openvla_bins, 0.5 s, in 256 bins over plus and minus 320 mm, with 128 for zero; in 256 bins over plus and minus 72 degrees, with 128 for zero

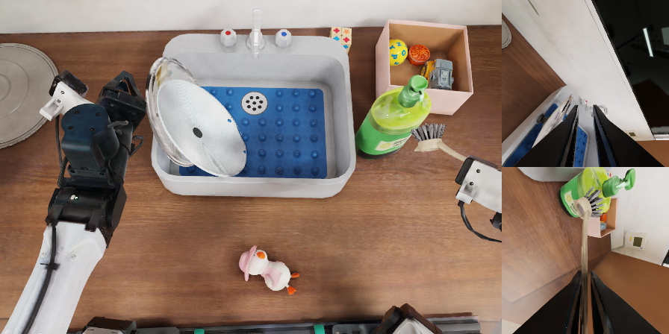R 393 16 643, 14 -35 93, 25 -89 -37, 14. L -210 -140 685, -3 -82 57, 56 -49 -67, 20. Camera 894, 1 -36 -93

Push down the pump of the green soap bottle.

128 128 128 128 128 128 0 193 126 118 139 113 182 30
